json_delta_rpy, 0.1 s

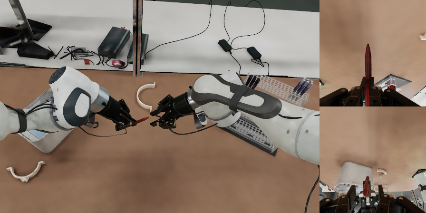R 483 -69 300, -3 75 -67, -100 -2 2, 44. L 487 10 264, 3 -62 -78, 100 3 2, 9. Camera -10 -6 1097, 57 -9 -82, -3 -100 9

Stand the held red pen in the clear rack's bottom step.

{"right": {"position": {"x": -0.1, "y": 2.2, "z": -1.8}}, "left": {"grip": 0.00}}
